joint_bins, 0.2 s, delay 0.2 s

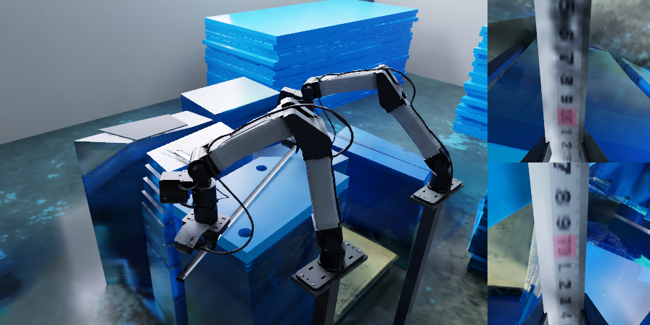R joints 28 133 118 -64 0 -85, 438 -40 704, 16 8 -98, 91 38 18, 18. L joints 50 102 73 -62 0 -63, 205 514 706, -1 -2 -100, 92 39 -1, 19. Camera -460 954 1401, 67 -56 -49, -64 -77 0

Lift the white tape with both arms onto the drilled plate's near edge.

128 128 134 122 128 128 34 128 125 130 125 128 127 36
